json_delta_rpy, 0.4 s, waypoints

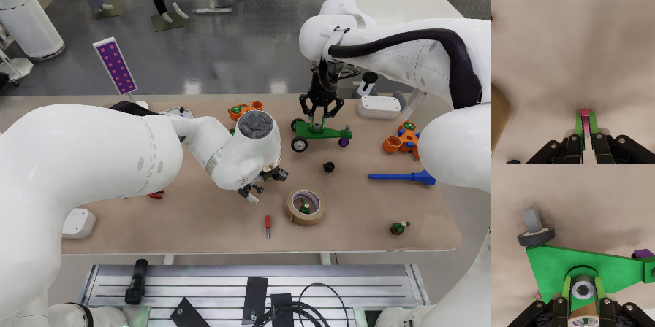R 572 -221 91, -37 2 -93, -26 -96 9, 30. L 421 -59 17, 24 -14 -96, 52 85 1, 10. Camera -10 -1 721, 56 2 -83, 0 -100 -2

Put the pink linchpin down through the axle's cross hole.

{"right": {"position": {"x": -0.1, "y": 0.0, "z": 0.2}, "grip": 0.00}, "left": {"position": {"x": 1.4, "y": 5.0, "z": 46.5}, "rotation": {"roll": -1.1, "pitch": 0.1, "yaw": 5.4}, "grip": 0.00}}
